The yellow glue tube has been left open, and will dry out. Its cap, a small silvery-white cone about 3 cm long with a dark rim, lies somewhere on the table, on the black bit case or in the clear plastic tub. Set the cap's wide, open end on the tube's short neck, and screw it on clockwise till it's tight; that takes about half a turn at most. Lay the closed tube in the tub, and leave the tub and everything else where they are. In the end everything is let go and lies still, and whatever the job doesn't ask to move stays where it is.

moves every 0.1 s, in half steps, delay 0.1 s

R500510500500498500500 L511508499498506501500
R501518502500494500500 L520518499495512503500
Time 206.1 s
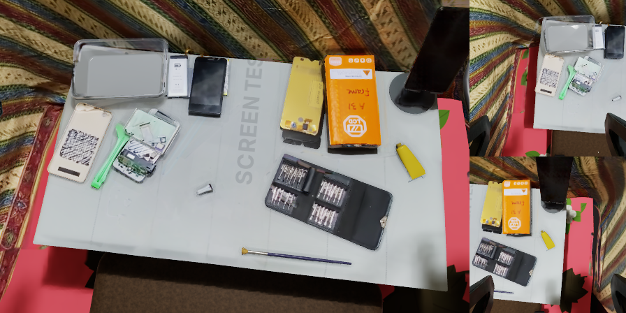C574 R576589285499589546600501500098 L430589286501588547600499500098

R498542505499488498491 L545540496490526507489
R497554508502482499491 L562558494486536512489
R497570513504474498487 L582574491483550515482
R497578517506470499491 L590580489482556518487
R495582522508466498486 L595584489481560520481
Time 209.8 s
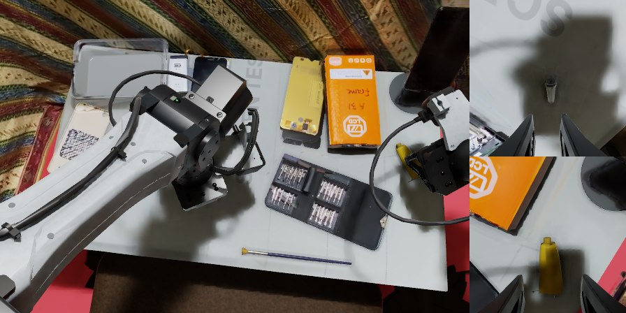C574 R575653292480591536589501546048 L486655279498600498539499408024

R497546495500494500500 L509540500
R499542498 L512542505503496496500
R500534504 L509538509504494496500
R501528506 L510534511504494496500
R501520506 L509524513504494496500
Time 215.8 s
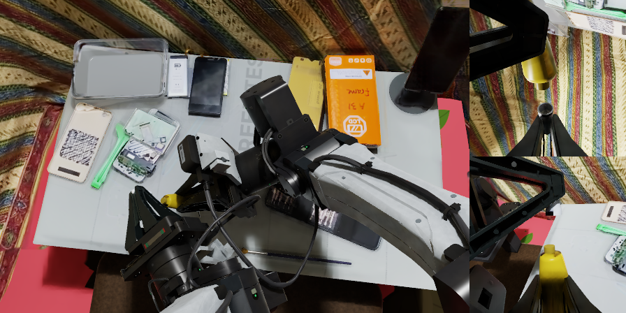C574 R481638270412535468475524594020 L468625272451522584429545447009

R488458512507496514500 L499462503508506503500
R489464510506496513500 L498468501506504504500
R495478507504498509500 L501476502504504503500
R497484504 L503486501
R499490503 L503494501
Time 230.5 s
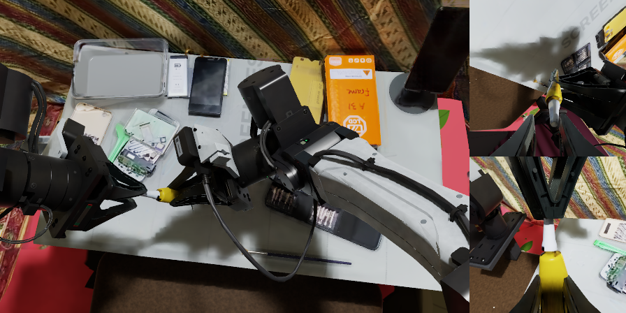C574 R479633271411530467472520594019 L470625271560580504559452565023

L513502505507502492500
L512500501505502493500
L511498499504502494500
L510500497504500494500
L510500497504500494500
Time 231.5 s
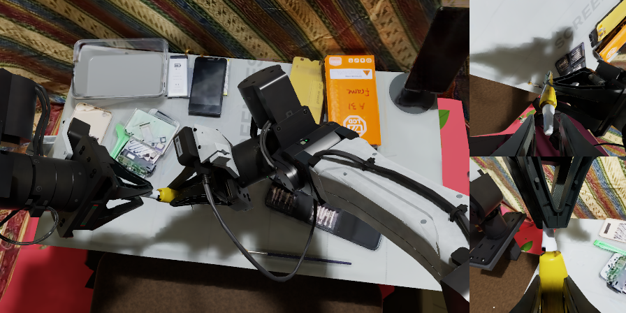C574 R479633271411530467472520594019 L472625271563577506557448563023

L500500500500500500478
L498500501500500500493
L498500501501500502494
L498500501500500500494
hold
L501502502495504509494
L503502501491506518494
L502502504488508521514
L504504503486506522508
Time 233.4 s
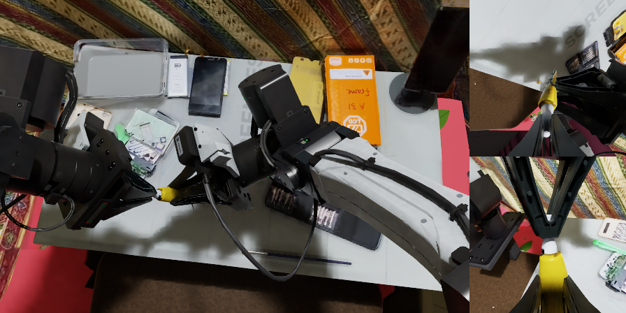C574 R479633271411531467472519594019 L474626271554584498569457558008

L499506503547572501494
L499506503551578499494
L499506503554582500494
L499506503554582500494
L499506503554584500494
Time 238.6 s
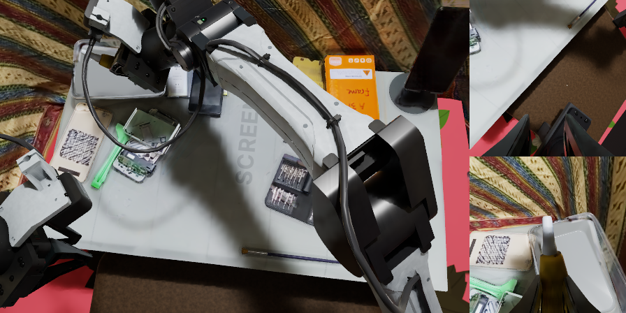C574 R452637326426566514523505597019 L455621252550586501559466427030

R495556549500526478490 L511504490490498494500
R503578530497520481490 L510500497493498495500
R502590521499514485490 L507498501496498496500
R502592513502510490490 L505498502
R499590512504506494490
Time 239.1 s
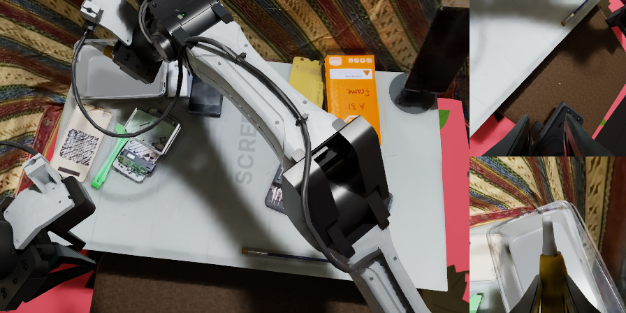C574 R452648332434572520533504594019 L456622251552585498559462429030

R496574511505504497490
R490548516509504500490
R490530516510504502490
R492524515509504500490
R495524512506504499490
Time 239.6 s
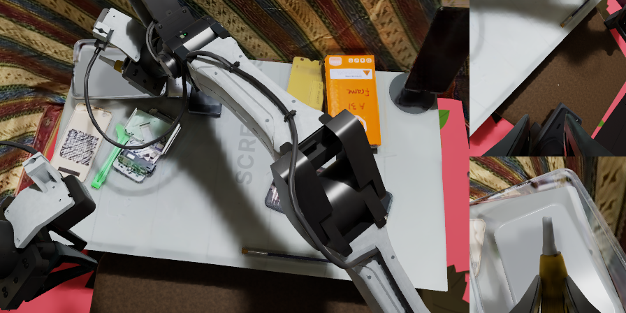C574 R452657332435573520533504594019 L456622251553585498559461429030

R495522509505504497490
R497522508505504497490
R496524506503504496490
R498522505503504496490
R496520506
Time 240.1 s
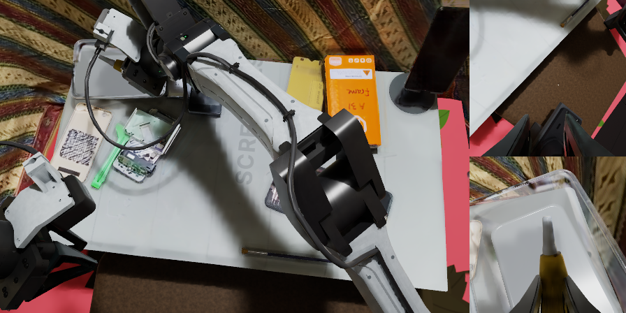C574 R452657332434573521534503594019 L456622251553585498559461429030

R496516506
R498510505
R500504504
R501502502
hold
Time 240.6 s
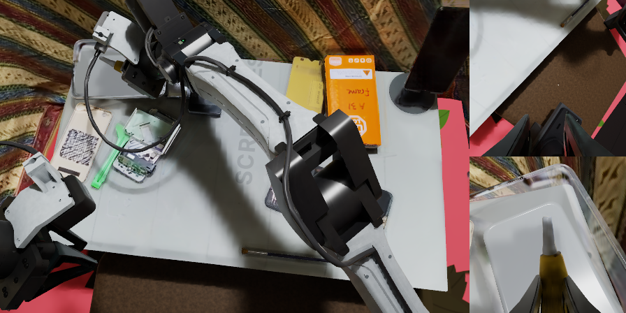C574 R451659333435573523535501594019 L456622251553585498559461429030

hold
hold
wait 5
R502504499500500500514
R502502499500500500513
R502504499500500500510
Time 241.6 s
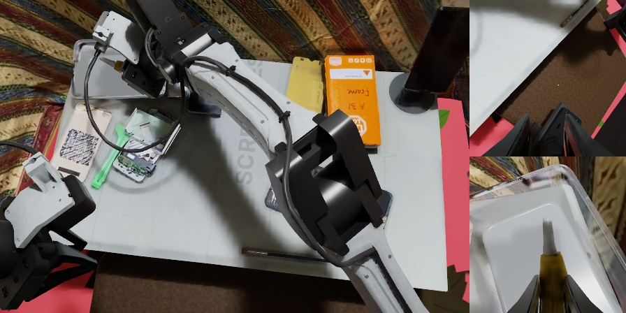C574 R451659333436573523535501594026 L456622251553585498559461429030

hold
hold
hold
R500490500
R500484500
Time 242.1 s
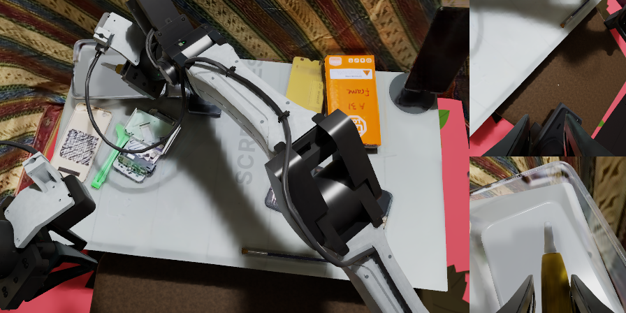C574 R451660333435573523535501594031 L456622251553585498559461429030

R502464499
R502446499
R507414496
R513384498
R522366494
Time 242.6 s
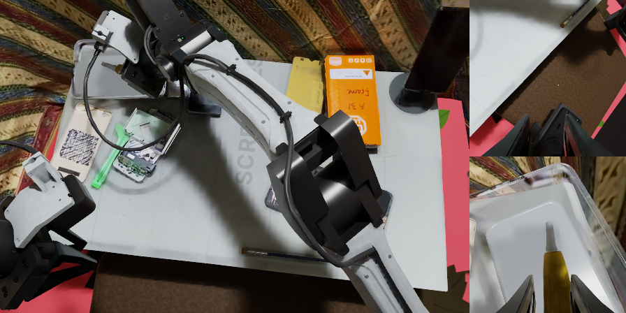C574 R452657332437575521535503594031 L456622251553585498559461429030

R528348493504500504500
R524348495507498505500
R521358498511498508500
R518390500508498507500
R514422497507498505500
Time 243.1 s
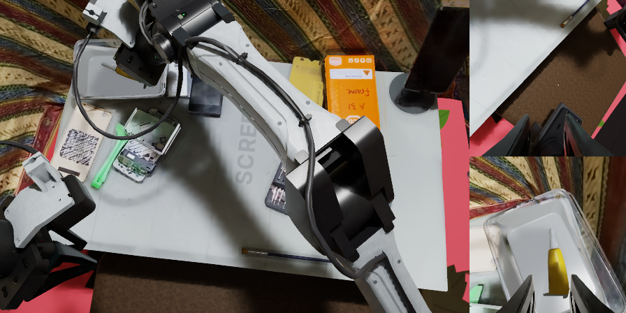C574 R454644331437575522536503593031 L456622251553585498559461429030

R510440497504496504500
R506442499507496505500
R506440499507496505500
R505438502508496507500
R504440503508498507500
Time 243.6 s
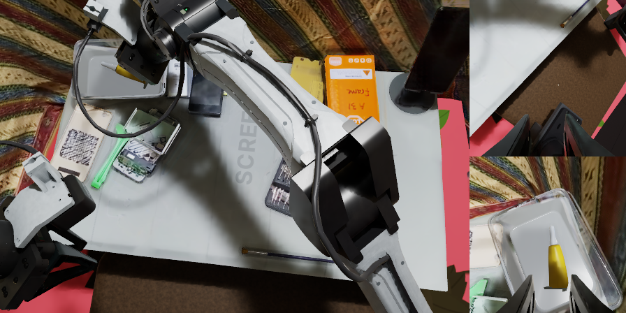C574 R456642330438576521535503594031 L456622251553585498559461429030

R501446502508498507500
R498462501504498504500
R496486500
R497508499
R501526497
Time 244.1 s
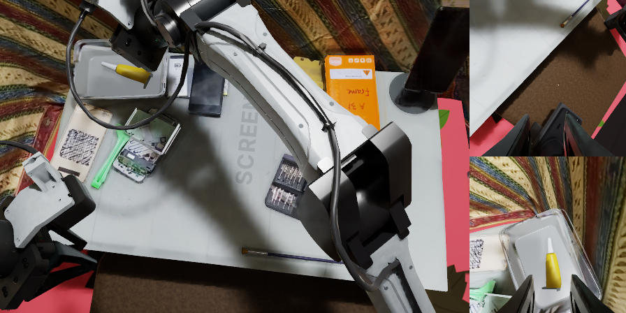C574 R456631331434571524534500594031 L456622251553585498559461429030

R503534496496502496500
R501532497496502496500
R500526500
R497508504
R498506505
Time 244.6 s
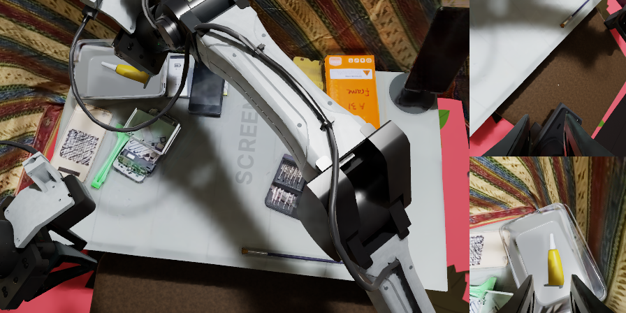C574 R456634330435573522534501594031 L456622251553585498559461429030

R498506505
R498506505
R498506505
R498506505
R500506504
R499504503
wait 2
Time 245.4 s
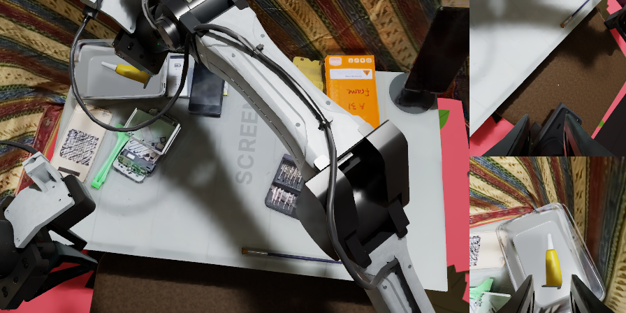C574 R456635331436573523535501594031 L456622251553585498559461429030

hold
hold
hold
hold
hold
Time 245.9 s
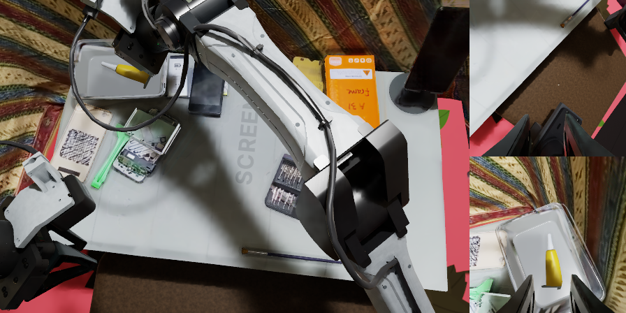C574 R456635331436573523535501594031 L456622251553585498559461429030

done
